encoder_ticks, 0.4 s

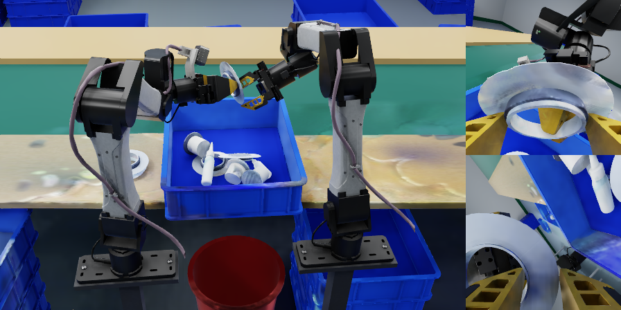R joints 6 110 93 -74 -63 32, 339 -43 215, -11 89 -45, -50 -44 -74, 30. L joints -15 91 46 38 58 -19, 353 -8 244, 30 -95 -6, -86 -30 41, 68. Camera -766 83 857, 80 -8 -59, -9 -100 0
2121,3299,3105,1201,1335,2416,30,1880,3082,2571,2485,2705,1828,68

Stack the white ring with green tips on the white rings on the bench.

2121,3299,3105,1201,1335,2416,45,1882,3081,2568,2487,2707,1829,66
